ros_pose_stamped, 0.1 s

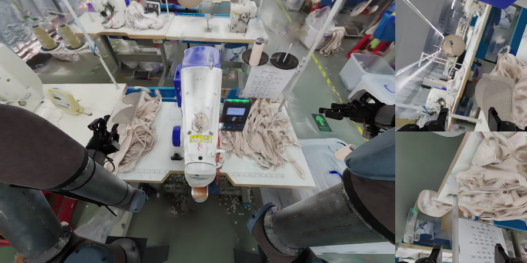R 577 -529 247, 75 34 -57, -41 91 0, 66. L 492 412 223, 99 7 -11, -8 -27 -96, 50. Camera 79 0 745, 58 4 -81, 5 -100 -2
right_pose: {position: {x: 0.5774, y: -0.5291, z: 0.2469}, orientation: {x: -0.182, y: 0.867, z: 0.098, w: 0.454}}
right_gripper: {position: 0.0656}
left_pose: {position: {x: 0.4918, y: 0.4117, z: 0.2233}, orientation: {x: -0.607, y: 0.430, z: -0.515, w: 0.425}}
left_gripper: {position: 0.0504}

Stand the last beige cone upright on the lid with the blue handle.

right_pose: {position: {x: 0.5959, y: -0.4724, z: 0.2909}, orientation: {x: -0.209, y: 0.861, z: 0.112, w: 0.451}}
right_gripper: {position: 0.0660}
left_pose: {position: {x: 0.4918, y: 0.4117, z: 0.2233}, orientation: {x: -0.607, y: 0.430, z: -0.515, w: 0.426}}
left_gripper: {position: 0.0497}
